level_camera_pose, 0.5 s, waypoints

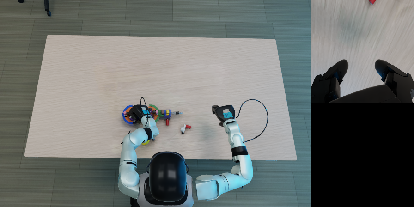R 330 1053 251, -1 100 1, -41 -1 91, 48, tips -13 53 128, -14 110 126, -47 42 56. L -93 1154 275, -50 84 -19, -4 20 98, 0, tips 8 77 122, 8 84 125, 46 40 54. Camera 1200, 1 95 30, 100 -1 0
R582763313499600501459499591048t500500500i500500500m500500500 L477789319450584481496520598000t500500500i500500500m500500500

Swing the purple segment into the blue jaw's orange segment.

R582763313499600501459499591054 L476789315450584480495520598000
